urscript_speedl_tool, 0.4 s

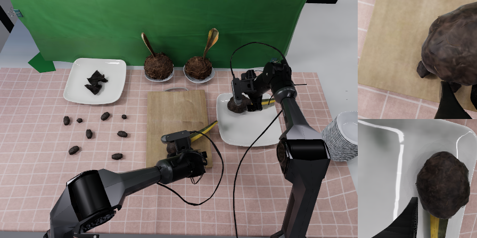R 257 762 535, -15 95 28, -13 -30 94, 90. L 22 806 310, -11 91 41, 97 0 26, 27. Camera 863, 2 87 50, 100 -2 0

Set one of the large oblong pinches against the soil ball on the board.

speedl(in_tool([0.000, 0.000, 0.000, 0.00, 0.00, 0.00]), a=5) # right
rq_move(22) # right
speedl(in_tool([0.079, -0.198, -0.045, -0.22, -0.35, 1.34]), a=5) # left
rq_move(163) # left
